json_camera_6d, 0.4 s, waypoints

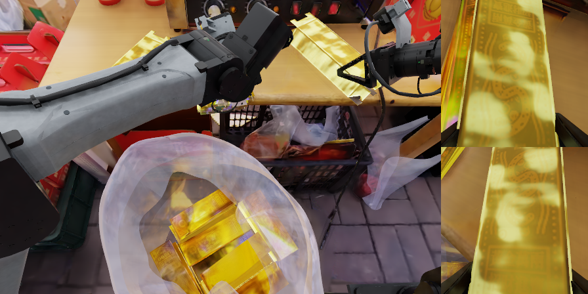R 276 -167 536, -61 -12 78, 75 -39 53, 60. L 16 -161 537, -3 -37 93, 94 -31 -10, 58. Camera 450, 1 -49 -87
{"right": {"position": [0.276, -0.167, 0.536], "rotation": [-0.240, -0.915, -0.323, 0.754, -0.386, 0.532], "gripper": 0.060}, "left": {"position": [0.016, -0.161, 0.537], "rotation": [-0.326, -0.876, -0.354, 0.945, -0.313, -0.098], "gripper": 0.058}}

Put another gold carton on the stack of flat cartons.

{"right": {"position": [0.276, -0.167, 0.536], "rotation": [-0.240, -0.915, -0.325, 0.754, -0.387, 0.531], "gripper": 0.058}, "left": {"position": [0.016, -0.167, 0.544], "rotation": [-0.316, -0.882, -0.351, 0.949, -0.298, -0.104], "gripper": 0.080}}
